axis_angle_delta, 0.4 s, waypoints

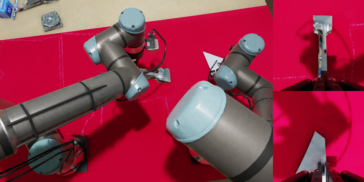R 303 -405 42, 0 0 -100, -12 99 0, 9. L 350 -16 144, 0 0 -100, -100 0 0, 1. Camera -14 -5 945, 30 -1 -95, -7 -100 -1

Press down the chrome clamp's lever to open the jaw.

right position: 2.7 4.0 0.1; rotation: 0.00 0.00 -1.00 28.2; gripper: 0.0
left gripper: 0.0
